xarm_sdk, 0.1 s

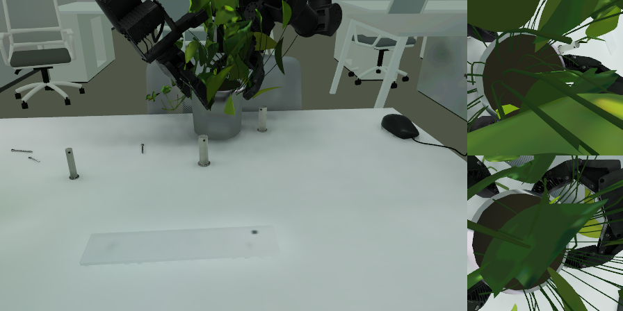R 457 -133 77, -24 49 -84, 90 44 -1, 104. L 420 -81 77, 51 -42 -75, -65 -76 -1, 105. Camera 1388 -133 383, -90 7 -43, 8 100 0
right.set_servo_cartesian([457.5, -132.8, 76.8, -179.6, -33.1, 115.8])
right.set_gripper_position(819)
left.set_servo_cartesian([419.7, -80.5, 77.2, -179.0, -41.4, -40.9])
left.set_gripper_position(827)

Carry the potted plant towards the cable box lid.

right.set_servo_cartesian([457.5, -132.5, 76.7, -179.6, -33.1, 115.9])
right.set_gripper_position(850)
left.set_servo_cartesian([415.3, -82.9, 76.5, -179.9, -41.3, -40.8])
left.set_gripper_position(850)
